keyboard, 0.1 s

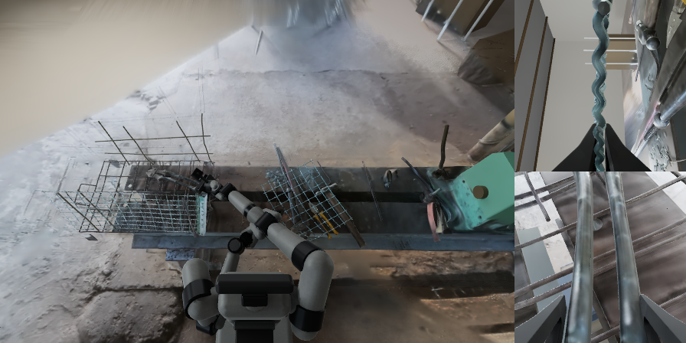R -286 1171 673, -76 56 34, 42 2 91, 51. L 120 1110 506, 79 1 62, 0 100 -1, 5. Camera 1231, 1 84 54, 100 -1 0

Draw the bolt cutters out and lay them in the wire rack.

R> a1 f4 x40 L> x5
